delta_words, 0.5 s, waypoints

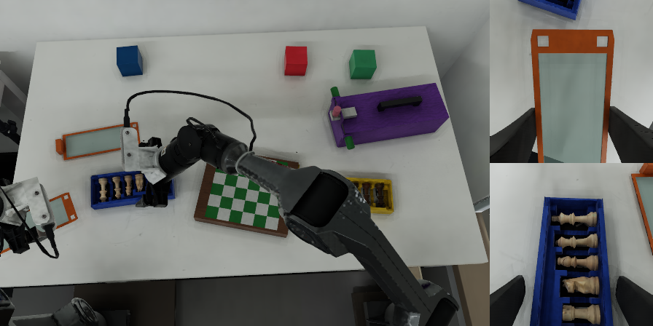R -222 820 278, -64 76 -8, -14 -1 99, 83. L -415 790 191, 15 99 9, 42 2 -91, 63. Camera 853, 0 93 37, 100 0 0

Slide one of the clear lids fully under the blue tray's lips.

R right 1 away 2 tipaway 0 close 40 L right 0 close 41
